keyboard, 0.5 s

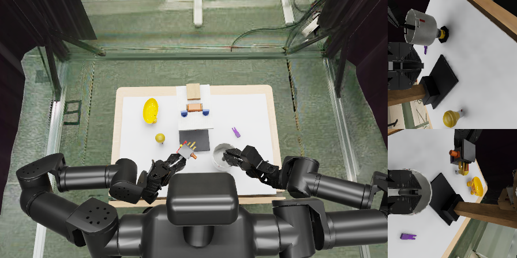R 147 1162 304, -55 70 45, 63 0 78, 10. L -44 1155 284, 45 71 55, -77 0 63, 12. Camera 1334, 1 94 34, 100 -1 0

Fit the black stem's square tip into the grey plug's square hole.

R> a1 f5 l2 x10 L> x12
